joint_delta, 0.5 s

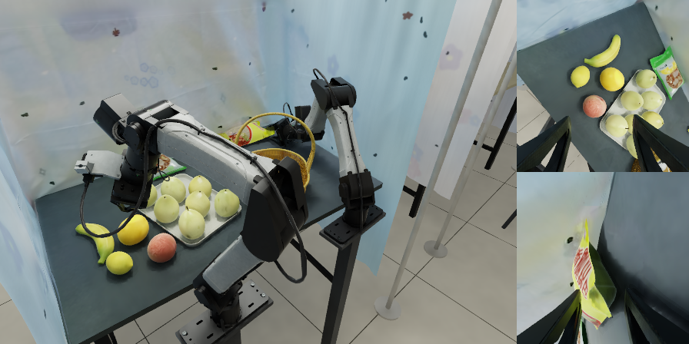R joints -26 135 68 42 -34 70, 539 -391 34, 93 16 -34, -31 -17 -93, 45. L joints 17 58 70 -69 0 -39, 231 299 260, 52 15 -84, 73 -59 35, 65. Camera -384 459 719, 62 -53 -58, -65 -76 -1

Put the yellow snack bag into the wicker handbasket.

R510505524481513504501 L500500500500500500499
